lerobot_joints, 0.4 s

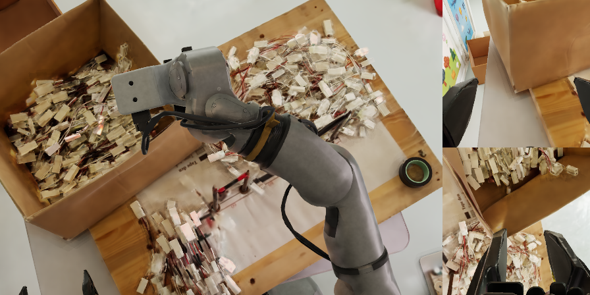R joints -124 -33 84 45 23 51 83, 388 -60 213, 38 9 -92, 90 -26 35, 33. L joints 31 60 72 -51 -105 55 11, 231 215 147, 92 -23 -32, -24 -97 1, 82. Camera 107 19 873, 25 -14 -96, -48 -87 0
{"right_j1.pos": -123.9, "right_j2.pos": -33.0, "right_j3.pos": 83.9, "right_j4.pos": 45.1, "right_j5.pos": 22.7, "right_j6.pos": 51.0, "right_j7.pos": 82.7, "right_grip.pos": 40, "left_j1.pos": 30.7, "left_j2.pos": 60.3, "left_j3.pos": 71.8, "left_j4.pos": -51.1, "left_j5.pos": -104.5, "left_j6.pos": 55.5, "left_j7.pos": 10.6, "left_grip.pos": 100}

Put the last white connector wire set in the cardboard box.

{"right_j1.pos": -123.3, "right_j2.pos": -44.5, "right_j3.pos": 86.6, "right_j4.pos": 30.3, "right_j5.pos": 24.9, "right_j6.pos": 58.9, "right_j7.pos": 87.6, "right_grip.pos": 40, "left_j1.pos": 30.7, "left_j2.pos": 60.3, "left_j3.pos": 71.8, "left_j4.pos": -51.1, "left_j5.pos": -104.5, "left_j6.pos": 55.5, "left_j7.pos": 10.6, "left_grip.pos": 100}
